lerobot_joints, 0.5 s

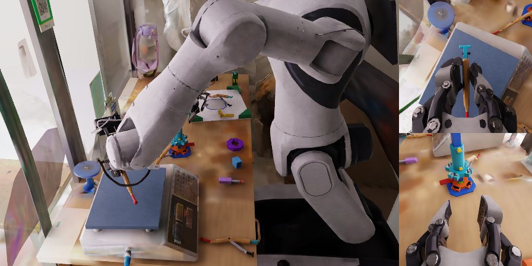R joints -25 -41 -20 -68 -52 -31 -45, 392 -132 71, 17 95 -26, 98 -18 0, 47. L joints -33 -59 89 -76 -2 -34 31, 517 300 194, 37 -58 -72, -86 -52 -2, 12. Camera 245 1013 825, 6 -81 -58, -100 -7 0
{"right_j1.pos": -24.7, "right_j2.pos": -41.4, "right_j3.pos": -20.4, "right_j4.pos": -67.6, "right_j5.pos": -52.4, "right_j6.pos": -31.1, "right_j7.pos": -45.3, "right_grip.pos": 39, "left_j1.pos": -32.7, "left_j2.pos": -59.3, "left_j3.pos": 89.2, "left_j4.pos": -76.0, "left_j5.pos": -2.3, "left_j6.pos": -34.0, "left_j7.pos": 31.1, "left_grip.pos": 10}

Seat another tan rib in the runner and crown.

{"right_j1.pos": -24.7, "right_j2.pos": -41.4, "right_j3.pos": -20.4, "right_j4.pos": -67.6, "right_j5.pos": -52.4, "right_j6.pos": -31.1, "right_j7.pos": -45.3, "right_grip.pos": 40, "left_j1.pos": -33.2, "left_j2.pos": -59.1, "left_j3.pos": 89.5, "left_j4.pos": -76.6, "left_j5.pos": -2.4, "left_j6.pos": -34.1, "left_j7.pos": 31.0, "left_grip.pos": 0}
